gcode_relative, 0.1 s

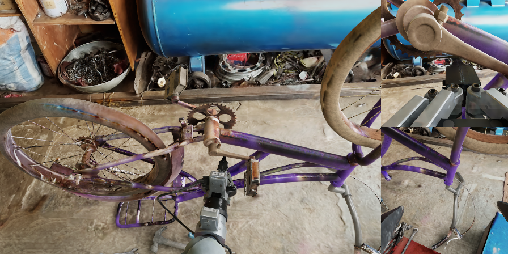R 423 -435 546, 75 34 -56, 42 -91 2, 101. L 620 45 493, 99 -12 -1, -12 -99 -1, 0. Camera 10 -1 1330, 65 14 -75, 9 -99 -11

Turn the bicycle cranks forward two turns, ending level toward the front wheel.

T2 G91 G1 X-0.5 Y-2.7 Z12.3 A-0.7 B-3.3 C-0.8 S0.0
